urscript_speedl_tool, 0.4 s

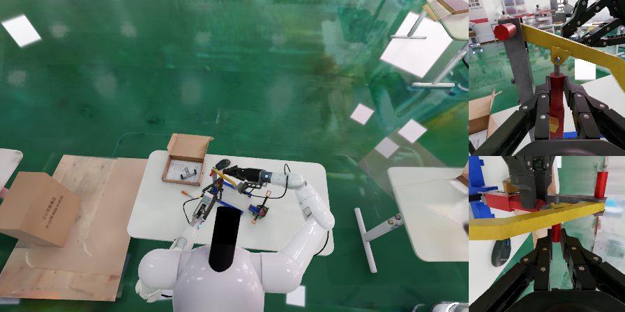R -31 1243 662, -80 48 37, -43 -88 21, 11. L -61 1280 625, 44 -2 90, 89 11 -44, 18. Camera 1495, 1 85 52, 100 -1 0

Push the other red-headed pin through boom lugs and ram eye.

speedl(in_tool([0.011, 0.000, 0.001, 0.00, 0.00, 0.00]), a=5) # right
rq_move(255) # right
speedl(in_tool([0.000, 0.000, 0.000, 0.00, 0.00, 0.00]), a=5) # left
rq_move(233) # left
